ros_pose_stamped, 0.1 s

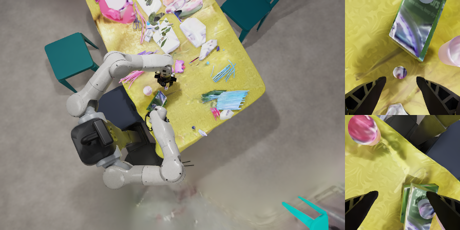R 314 -16 126, -3 6 -100, -59 80 7, 81. L 470 173 84, -17 -19 -97, -77 64 1, 51. Camera 324 -162 1429, 6 9 -99, 87 -49 1
right_pose: {position: {x: 0.3137, y: -0.0157, z: 0.1262}, orientation: {x: 0.314, y: -0.949, z: -0.033, w: 0.005}}
right_gripper: {position: 0.0812}
left_pose: {position: {x: 0.4702, y: 0.1732, z: 0.0841}, orientation: {x: 0.420, y: -0.898, z: 0.052, w: 0.119}}
left_gripper: {position: 0.0511}

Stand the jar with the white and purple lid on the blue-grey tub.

right_pose: {position: {x: 0.3109, y: -0.0631, z: 0.1050}, orientation: {x: 0.167, y: -0.982, z: -0.037, w: 0.080}}
right_gripper: {position: 0.0823}
left_pose: {position: {x: 0.4702, y: 0.1732, z: 0.0841}, orientation: {x: 0.420, y: -0.898, z: 0.053, w: 0.119}}
left_gripper: {position: 0.0497}
